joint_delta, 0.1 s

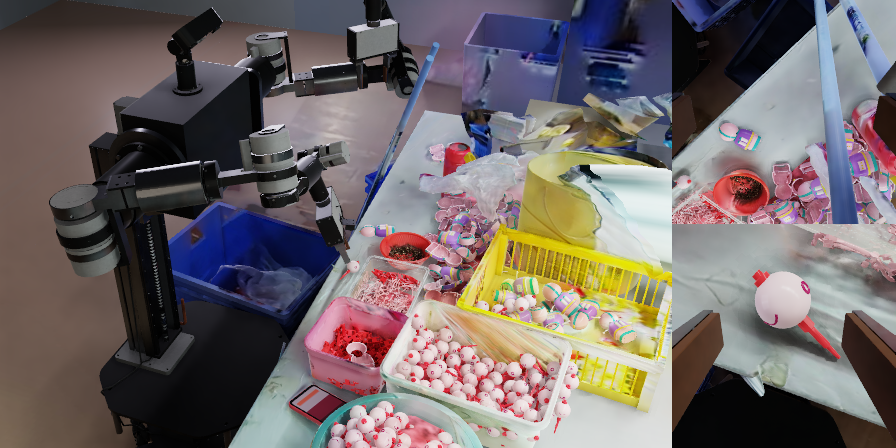R joints 7 116 -15 -73 81 71 82, 378 70 65, 32 13 -94, 36 -93 -1, 50. L joints -5 63 -68 -110 -138 150 108, 306 495 360, 2 1 -100, 66 75 2, 74. Camera 921 -1469 1271, -29 77 -56, 94 35 0

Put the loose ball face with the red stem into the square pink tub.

R484505489515492491495494
